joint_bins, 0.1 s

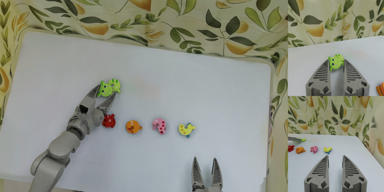R joints -141 -4 13 -158 11 -28 5, 337 -265 82, 87 4 -49, 5 -100 0, 60. L joints 81 16 8 -130 -16 59 1, 568 122 36, 79 -26 -55, -31 -95 0, 59. Camera 227 -64 1247, 27 3 -96, 11 -99 0

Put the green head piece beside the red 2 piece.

128 128 128 128 128 128 128 130 127 128 128 127 128 130 128 86
